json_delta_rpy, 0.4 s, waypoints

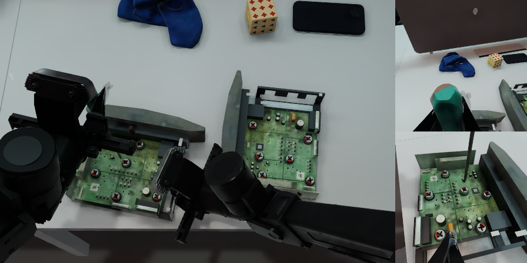R 230 70 64, 33 77 -55, 92 -39 1, 0. L 302 157 274, 92 -24 -31, -25 -97 0, 19. Camera 11 -2 847, 38 2 -93, 0 -100 -2

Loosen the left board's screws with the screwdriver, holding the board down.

{"right": {"position": {"x": -2.0, "y": -6.1, "z": -9.9}, "rotation": {"roll": -2.1, "pitch": 1.6, "yaw": -0.7}}, "left": {"position": {"x": -2.7, "y": -8.5, "z": -1.3}, "rotation": {"roll": -0.1, "pitch": 0.3, "yaw": -21.3}, "grip": 0.00}}
